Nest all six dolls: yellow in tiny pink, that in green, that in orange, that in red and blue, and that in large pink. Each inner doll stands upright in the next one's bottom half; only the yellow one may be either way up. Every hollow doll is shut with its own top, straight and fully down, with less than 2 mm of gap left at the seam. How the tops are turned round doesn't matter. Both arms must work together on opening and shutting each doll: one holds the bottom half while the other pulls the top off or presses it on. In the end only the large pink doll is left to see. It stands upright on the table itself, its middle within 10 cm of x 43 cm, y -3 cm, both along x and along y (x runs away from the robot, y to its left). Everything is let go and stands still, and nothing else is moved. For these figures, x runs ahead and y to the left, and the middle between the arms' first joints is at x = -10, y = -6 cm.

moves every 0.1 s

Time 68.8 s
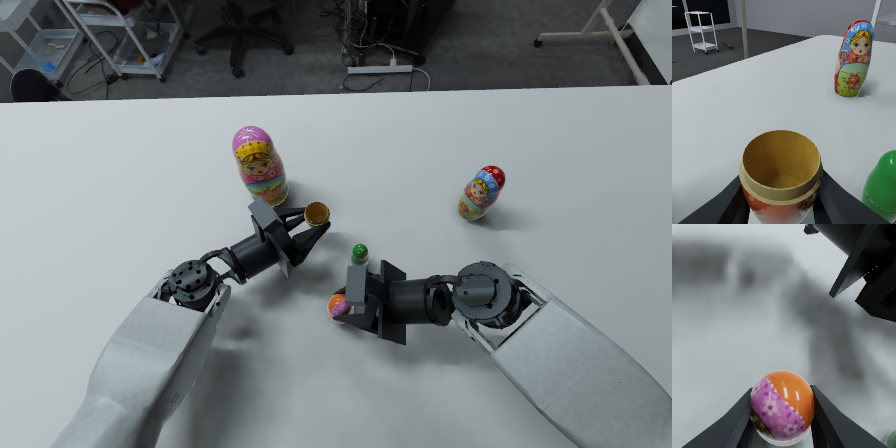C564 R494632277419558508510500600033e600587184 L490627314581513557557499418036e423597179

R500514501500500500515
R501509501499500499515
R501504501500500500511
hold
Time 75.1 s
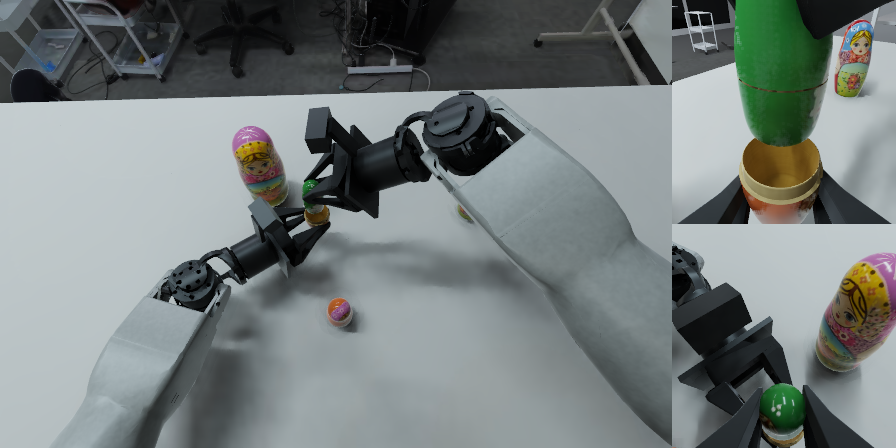C564 R485605312419558507509500600024e587587217 L490627314581513557557499418036e423597179

R502508501
R501507500
R500508500
R499505499
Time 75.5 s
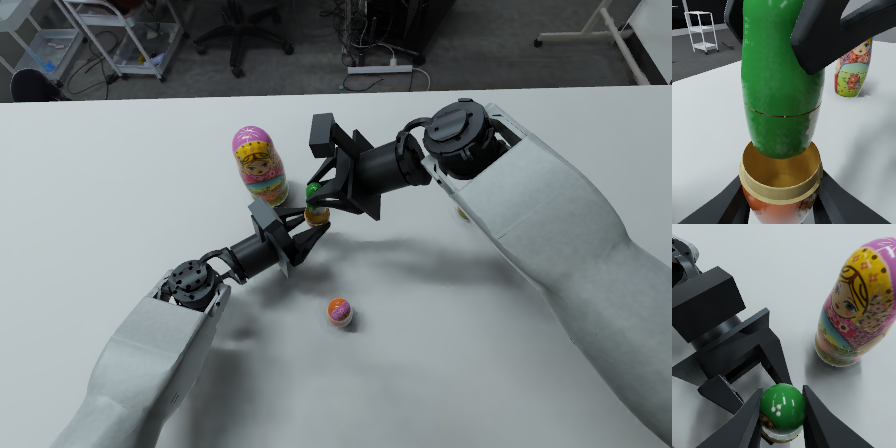C564 R486607313419558507509500600024e587588216 L490627314581513557557499418036e423597179

R499502499
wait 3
R499501500
R499502501
R499510501
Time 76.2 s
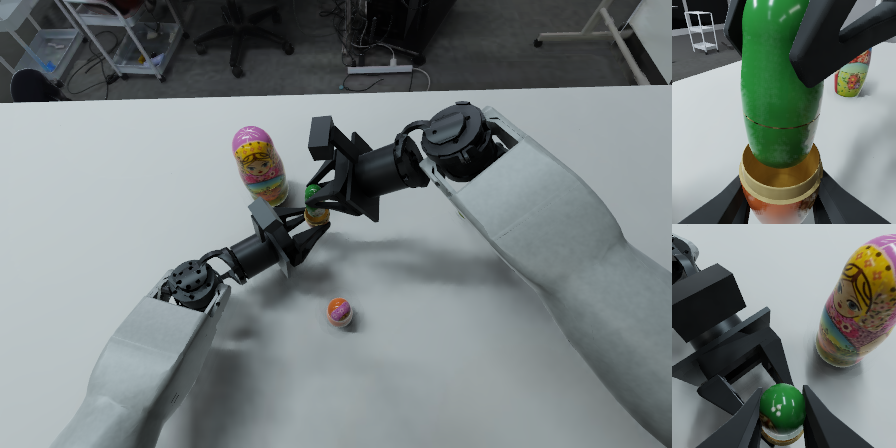C564 R485608312419558507509500600024e586588216 L490627314581513557557499418036e423597179

R499517500
R500521499
R500520498
R500514500
